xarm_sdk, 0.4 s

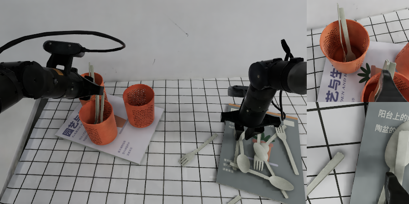R 355 -208 38, -4 0 -100, -16 -99 1, 18. L 411 202 193, 68 -19 -71, -27 -96 0, 26. Camera 2 24 580, 67 3 -74, 0 -100 -4
right.set_servo_cartesian([354.5, -207.7, 38.1, 179.7, 2.4, -9.2])
right.set_gripper_position(156)
left.set_servo_cartesian([410.6, 202.4, 192.7, 179.8, -44.7, -15.4])
left.set_gripper_position(225)

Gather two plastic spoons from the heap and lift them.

right.set_servo_cartesian([354.9, -207.6, 24.9, 179.7, 2.4, -9.2])
right.set_gripper_position(145)
left.set_servo_cartesian([390.9, 156.5, 269.8, 179.1, -37.2, -16.8])
left.set_gripper_position(232)
